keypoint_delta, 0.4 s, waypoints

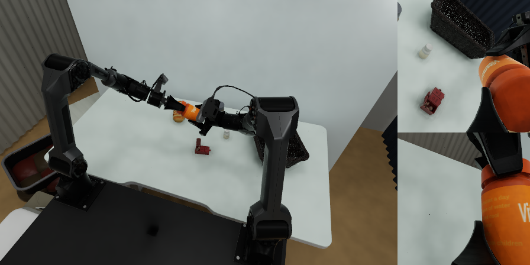R -10 621 703, -77 31 55, 40 -43 81, 59. L -65 596 714, 92 38 -9, 19 -64 -75, 52. Camera 846, 0 72 70, 100 -1 0

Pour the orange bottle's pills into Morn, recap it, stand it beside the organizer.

R500501499492509484509489518 L500501499499504507502493491
